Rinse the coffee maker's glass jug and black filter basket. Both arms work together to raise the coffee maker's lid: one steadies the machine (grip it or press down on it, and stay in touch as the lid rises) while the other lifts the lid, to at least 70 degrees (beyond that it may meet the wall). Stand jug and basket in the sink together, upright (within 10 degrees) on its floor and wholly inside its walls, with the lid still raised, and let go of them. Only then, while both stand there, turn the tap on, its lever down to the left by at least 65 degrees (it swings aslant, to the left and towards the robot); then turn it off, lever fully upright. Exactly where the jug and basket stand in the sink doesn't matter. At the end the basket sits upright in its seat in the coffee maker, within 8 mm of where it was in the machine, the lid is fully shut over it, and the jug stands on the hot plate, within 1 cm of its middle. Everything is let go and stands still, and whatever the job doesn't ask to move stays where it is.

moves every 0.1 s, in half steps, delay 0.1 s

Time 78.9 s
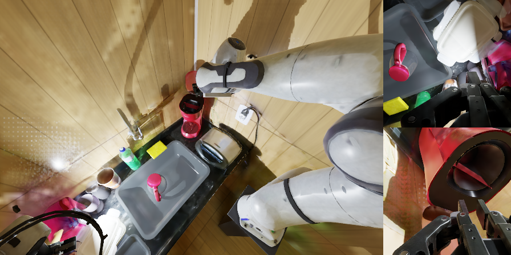C553 R506626405469589533407478472019e572538280 L410631246493598519406500465000e493546145

hold
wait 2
R491466507504518493500
R482432510508536486500
R469392514511554481500
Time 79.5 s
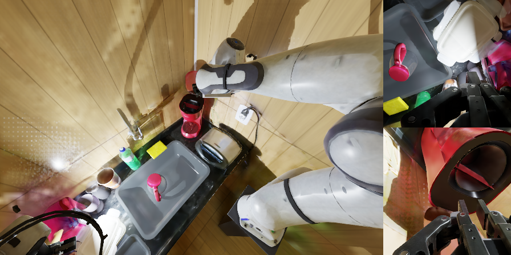C553 R506624406475590536404482479019e571538278 L410631246493598519406500465000e493546145

R472406512508542486500
R477394516507550483500
R488386537508556479500
R487372555510566476500
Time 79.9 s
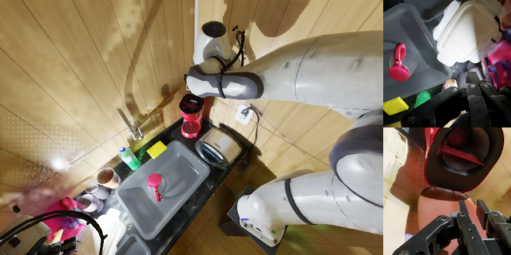C553 R502608405495588546400492504019e569538276 L410631246493598519406500465000e493546145

R498388603508552482500
R510416649503534490500
R520484667498518496500
R525540663494508499500
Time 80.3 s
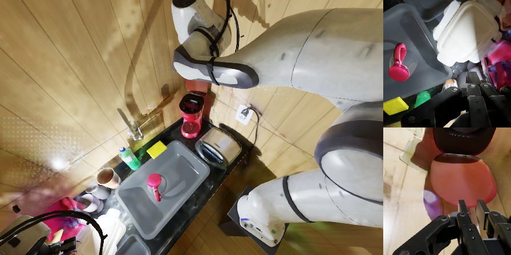C553 R505590416513584552403499526019e565539282 L410631246493598519406500465000e493546145

R506586601491504499500
R485604542493498500500
R463584472
R454562420
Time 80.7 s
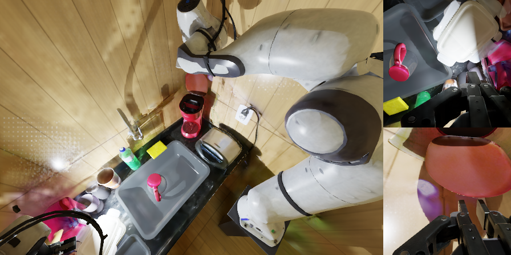C553 R506602426514586549404500528019e563540292 L410631246493598519406500465000e493546145

R452558388
R458558374
R469576378
R477592389
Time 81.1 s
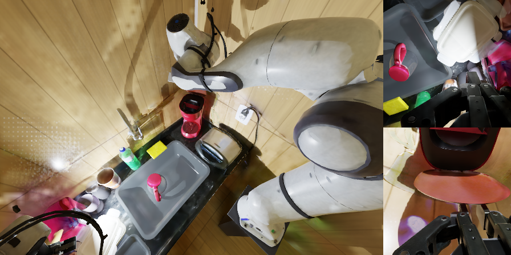C553 R497611409514586548404500528019e563539286 L410631246493598519406500465000e493546145

R485610410
R488622426
R493610449
R496594467
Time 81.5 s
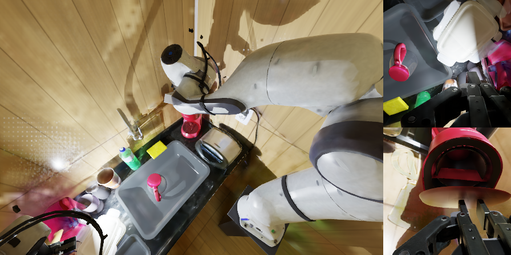C553 R494627396514586549404500528019e563539281 L410631246493598519406500465000e493546145

R496570484
R494556494
R491552499
R489554503
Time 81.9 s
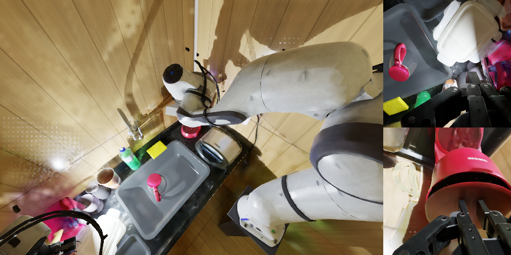C553 R495636393515585550404500528019e563539281 L410631246493598519406500465000e493546145

R487546506
R486536508
R487524511
R487524511
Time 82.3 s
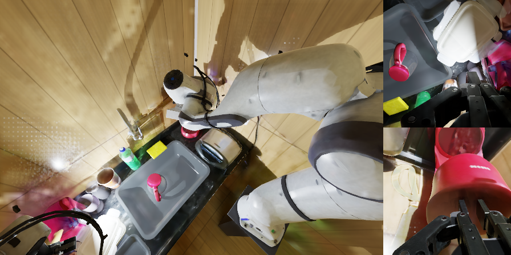C553 R495638392515585550404500528019e563539281 L410631246493598519406500465000e493546145

R487524511
R488524509
R490524508
R490524508
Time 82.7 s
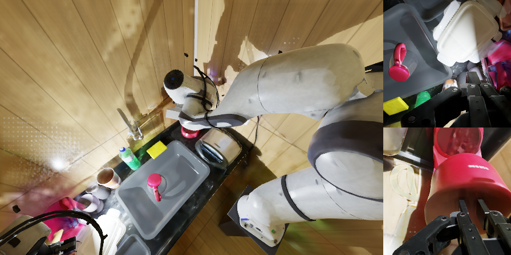C553 R494638393514585551404499527019e563539281 L410631246493598519406500465000e493546145

R491524507
R496500486
R502474464493498500500
R497484415490486501539
R496492368487474499539
R498506330488464497538
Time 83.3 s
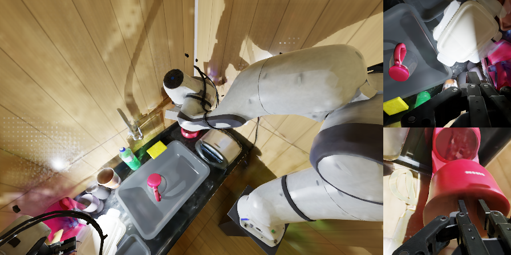C553 R492639386511588547403500523034e565539277 L410631246493598519406500465000e493546145

R499516312488458500524
R500528310490456501511
R499536316492456502500
R493546327494460503500
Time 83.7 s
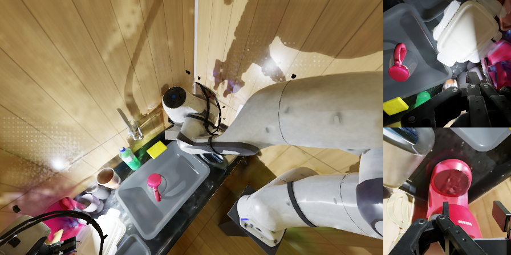C553 R487646356501591542400502499058e571539264 L410631246493598519406500465000e493546145

R483554335494462503500
R469564347496468502500
R458572355498472503500
R445580368502480504500
